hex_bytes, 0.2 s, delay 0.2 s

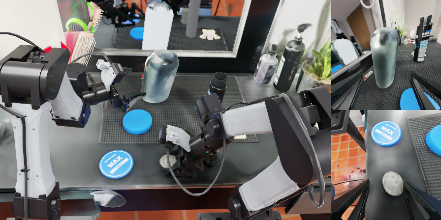R 46 676 429, -67 74 -2, 3 6 100, 70. L -65 586 655, 87 4 49, 48 16 -86, 98. Camera 699, 4 73 68, 100 -5 0

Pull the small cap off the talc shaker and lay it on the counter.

8B58576F061F7FE9E100780080080080080080000C
